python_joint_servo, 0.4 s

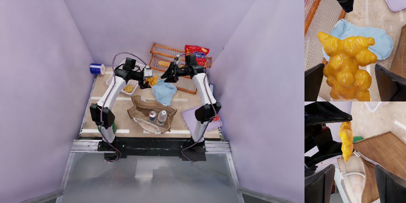R joints 12 116 125 -59 -56 30, 407 -63 310, 19 89 -42, 17 -45 -87, 60. L joints -21 107 109 -46 54 53, 400 32 282, 13 -90 -42, -97 -3 -23, 75. Camera -108 49 967, 45 -4 -89, 0 -100 5
right.servo_j([0.217, 2.031, 2.186, -1.024, -0.974, 0.525])
right.gripper.move(0.060)
left.servo_j([-0.367, 1.864, 1.904, -0.811, 0.942, 0.933])
left.gripper.move(0.075)

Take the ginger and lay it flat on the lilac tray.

right.servo_j([0.228, 2.000, 2.183, -1.039, -0.991, 0.536])
left.servo_j([-0.367, 1.864, 1.919, -0.848, 0.996, 0.950])
left.gripper.move(0.036)
